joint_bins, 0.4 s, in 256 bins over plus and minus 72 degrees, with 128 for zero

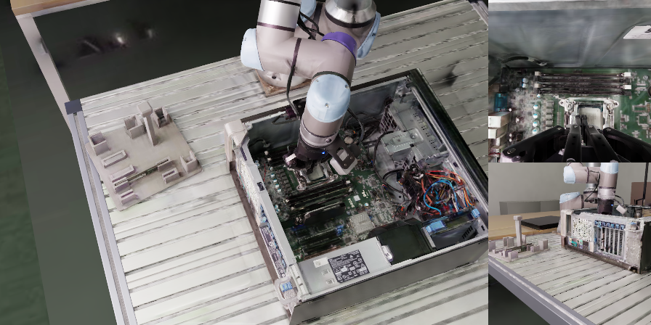R joints 57 -97 140 -130 -92 -33, 333 -72 53, -7 0 -100, 0 100 0, 0. Camera 899 -419 1184, -48 16 -86, 33 95 0

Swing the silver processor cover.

128 128 128 128 128 128 0
